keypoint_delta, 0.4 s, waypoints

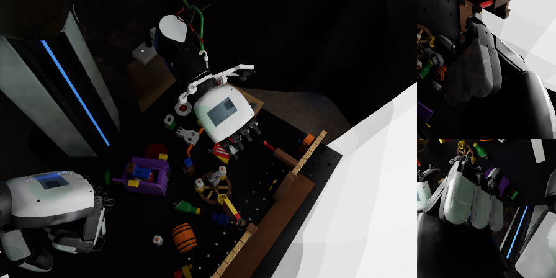R -201 451 65, -18 98 -4, -80 -17 -58, 62, tips 37 114 71, 39 29 79, 24 75 5, 40 72 -8, 55 71 -20. L 39 550 301, -3 100 -9, 55 -5 -83, 42, tips 17 -106 82, 17 -38 84, 14 -73 18, 31 -74 7, 48 -74 -3. Camera 665, 0 88 48, 100 0 0

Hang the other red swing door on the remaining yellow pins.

R500500500504501503495499497t500500500i500500500 L505532524520506518458495487t499497500i500502500
